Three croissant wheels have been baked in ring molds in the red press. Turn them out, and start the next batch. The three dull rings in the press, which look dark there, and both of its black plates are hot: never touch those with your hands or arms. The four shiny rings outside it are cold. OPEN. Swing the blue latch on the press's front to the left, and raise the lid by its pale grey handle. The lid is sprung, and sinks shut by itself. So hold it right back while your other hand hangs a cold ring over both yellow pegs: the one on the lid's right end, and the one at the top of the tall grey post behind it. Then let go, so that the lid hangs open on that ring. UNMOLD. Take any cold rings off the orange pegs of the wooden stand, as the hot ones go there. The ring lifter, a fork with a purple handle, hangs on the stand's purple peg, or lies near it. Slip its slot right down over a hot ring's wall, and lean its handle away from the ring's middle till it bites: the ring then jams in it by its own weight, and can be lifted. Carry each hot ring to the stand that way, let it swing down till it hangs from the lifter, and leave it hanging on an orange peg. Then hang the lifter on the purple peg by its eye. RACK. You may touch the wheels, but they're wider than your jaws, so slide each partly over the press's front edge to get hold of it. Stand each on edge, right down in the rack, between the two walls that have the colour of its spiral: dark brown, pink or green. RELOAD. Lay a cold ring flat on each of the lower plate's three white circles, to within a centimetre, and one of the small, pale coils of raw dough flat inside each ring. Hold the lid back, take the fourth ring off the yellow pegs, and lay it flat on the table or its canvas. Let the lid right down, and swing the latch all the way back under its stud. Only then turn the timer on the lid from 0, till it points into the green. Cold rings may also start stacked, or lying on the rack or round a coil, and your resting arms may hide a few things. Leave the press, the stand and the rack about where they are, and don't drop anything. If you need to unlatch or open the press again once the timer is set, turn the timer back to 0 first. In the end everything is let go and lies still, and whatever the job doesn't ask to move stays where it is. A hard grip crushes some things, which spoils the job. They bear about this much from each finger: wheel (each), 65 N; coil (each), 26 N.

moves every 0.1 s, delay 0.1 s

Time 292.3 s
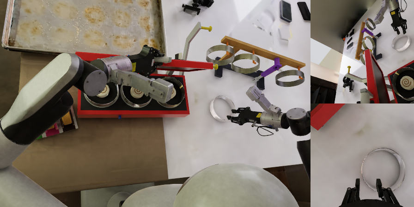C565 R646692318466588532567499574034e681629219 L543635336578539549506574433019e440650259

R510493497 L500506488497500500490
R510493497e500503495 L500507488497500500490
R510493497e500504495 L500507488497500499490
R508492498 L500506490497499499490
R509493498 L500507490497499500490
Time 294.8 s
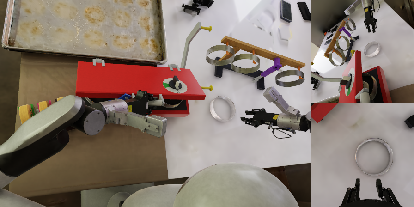C565 R656684315466588532567499574034e680628215 L545658310579549537507553416019e433657245

L500511495497500499490
L500511495498499499490
L500510496498499500490
L500510497498500500490
L500511497498500499490
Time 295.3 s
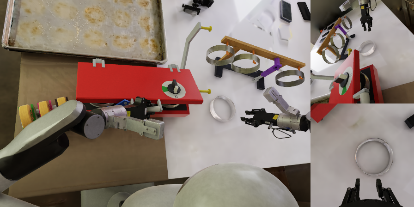C565 R656684315466588532567499574034e680628215 L546665307579550534507548413020e433659243

L500512497497499499490
L500512497
L500511497498499500490
L499509498498500500490
L499510499498500499490
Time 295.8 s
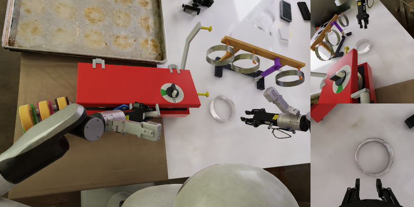C565 R656684315466588532567499574034e680628215 L546672305580552532508543410019e432660240

L500511499498500499490
L500511499497499500490
L499509500
L499508500498500500490
L500507500
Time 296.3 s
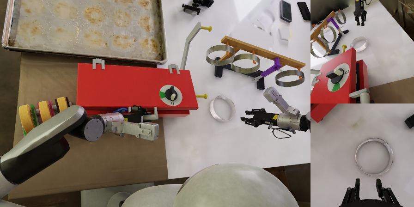C565 R656684315466588532567499574034e680628215 L546677304580553529508539408019e432661239

L499506500499500500490
L499503501
L500502501499499499490
L500503501
L499504501
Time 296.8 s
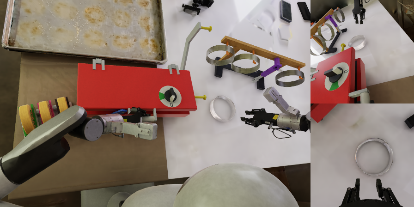C565 R656684315466588532567499574034e680628215 L546681303580553528509537407019e432662238

L499503501500500500490
L500502501
L500502501499500500490
L499502501
L499501501
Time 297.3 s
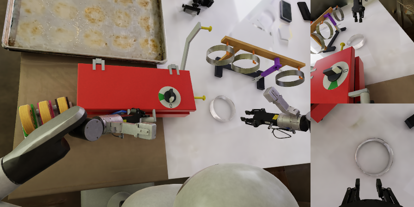C565 R656684315466588532567499574034e680628215 L546683303580554527508535407019e432663238

L500501501
L500501501499500500490
L500501501
L499500501
L499500501
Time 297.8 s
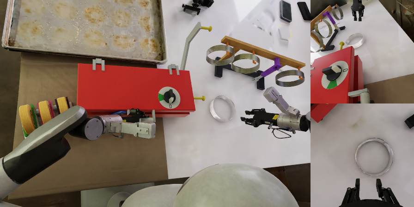C565 R656684315466588532567499574034e680628215 L546684303580554527508534406019e432663238

L500501501
L500501501500500499490
L500501501
L499501501499500500490
L499501501
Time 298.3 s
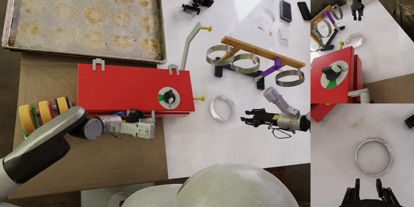C565 R656684315466588532567499574034e680628215 L546686303580554526508533406019e432663238

hold
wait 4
L500499501500500500516
L500498501500500500516
L500499501500499500513
hold
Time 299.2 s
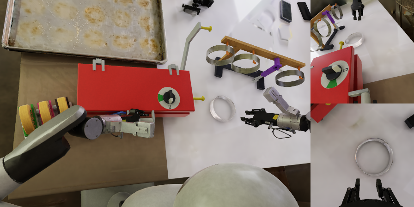C565 R656684315466588532567499574034e680628215 L546686303580554526509533406033e432663238

hold
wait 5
L499498499501502500500e499497499
L497494496504505502500e497490500
L493490495508509505500e494481500
L488487492512514507500e492473498
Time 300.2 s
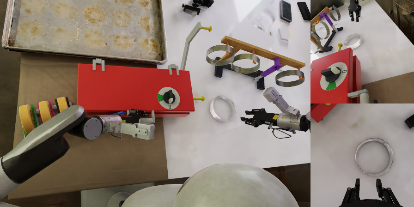C565 R656684315466588532567499574034e680628215 L545684301580555523500538407034e431659237

L482486491514516509500e490468495
L473487492515516512500e490466490
L466488492516516514500e491467485
L461490493516515515500e492470481
L458491495514513516500e493475479
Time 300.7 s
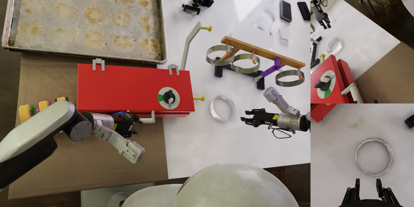C565 R656684315466588532567499574034e680628215 L532678293572568513462555426034e427645232

L459492497513511515500e495481479
L463492499511509512500e496486480
L470494499508506509500e497491484
L481496501505502506500e498496490
L492498501502500503500e499498496
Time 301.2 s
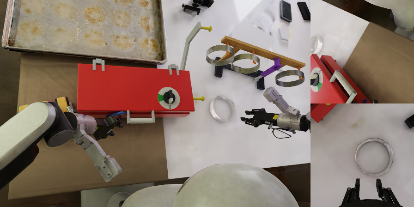C565 R656684315466588532567499574034e680628215 L516675291559579515441555441034e425638224

L498500500
hold
hold
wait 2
L500503501501502502500e500499503
L503510503505506506500e502495512
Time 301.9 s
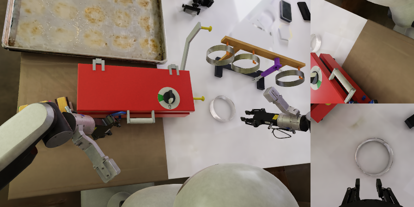C565 R656684315466588532567499574034e680628215 L516676291557580515439555442034e426636226

L507518506509512512500e505490522
L508523507512517517500e508483531
L506524508515519521500e512476533
L501523509516520523500e514471530
L496519510514519522500e515470526
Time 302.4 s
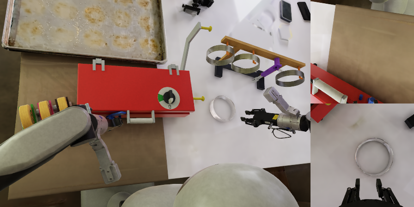C565 R656684315466588532567499574034e680628215 L517688296533592522411538475034e429629236

L493513509511514518500e514474519
L495507506507509512500e509482511
L498502502502504505500e504492505
hold
hold
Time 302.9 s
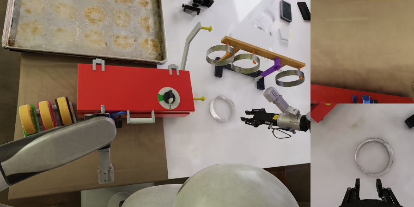C565 R656684315466588532567499574034e680628215 L515691299520594528403523491034e433620244

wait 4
L501505502500500502500
L501511504500500503500
L501513505500500503500
L501511504499500503500e509490510
L501509503e509487508
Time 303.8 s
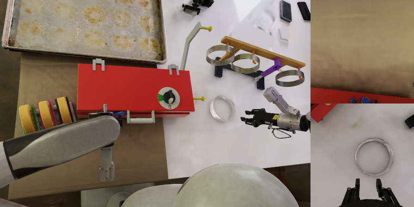C565 R656684315466588532567499574034e680628215 L515696300515595527402518491034e435619247

L500504503
L500503502501500502500
L501504503
L501505502500500502500
L501506502e508490505
